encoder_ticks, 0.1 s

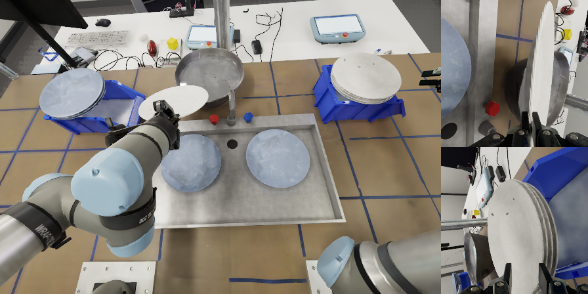R joints 37 -58 77 -80 -35 -36, 645 -651 229, 49 71 -51, -27 -43 -86, 32. L joints -107 -86 -130 -5 101 -107, 507 136 276, 76 -3 -65, 65 12 75, 6. Camera 227 -10 687, 41 4 -91, -2 -100 -6
2465,1388,2921,1136,1651,1640,32,829,1064,573,1992,3202,828,6

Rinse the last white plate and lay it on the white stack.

2465,1388,2921,1136,1651,1640,31,892,1076,607,1975,3160,923,0
